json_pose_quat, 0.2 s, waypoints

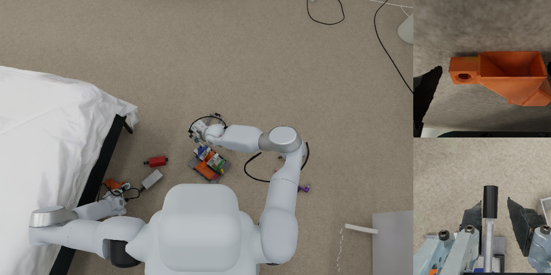R 533 64 173, 30 40 -87, 79 -61 0, 28. L 264 506 11, 44 24 -87, -48 88 0, 101. Camera 43 -14 1495, 34 0 -94, 1 -100 0
{"right": {"position": [0.533, 0.064, 0.173], "rotation": [0.115, -0.866, -0.427, -0.232], "gripper": 0.028}, "left": {"position": [0.264, 0.506, 0.011], "rotation": [0.250, -0.240, 0.936, 0.064], "gripper": 0.101}}

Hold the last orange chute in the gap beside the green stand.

{"left": {"position": [0.266, 0.509, 0.009], "rotation": [0.251, -0.240, 0.935, 0.064]}}
